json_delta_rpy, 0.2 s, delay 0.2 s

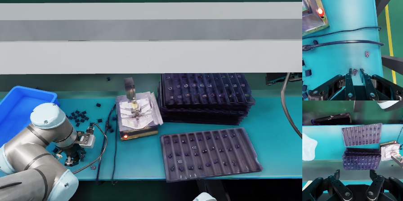R 370 -377 424, 46 -2 -89, 2 100 -1, 88. L 347 219 17, 0 0 -100, -99 12 0, 27. Camera 74 -57 758, 59 -1 -81, -1 -100 0

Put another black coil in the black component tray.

{"left": {"position": {"x": -0.3, "y": 0.0, "z": 1.1}, "grip": 0.34}}
